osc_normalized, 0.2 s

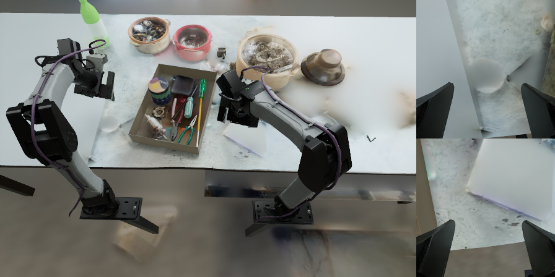R 298 -141 130, 45 -8 -89, -19 -98 -1, 86. L 404 386 134, 46 -6 -89, -18 -98 -2, 86. Camera -150 -46 845, 46 1 -89, 2 -100 0

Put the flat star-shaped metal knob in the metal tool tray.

[0.000, 0.000, 0.000, 0.000, 0.000, 0.000, -1.00, 0.000, 0.000, 0.000, 0.008, -0.001, 0.000, -0.99]
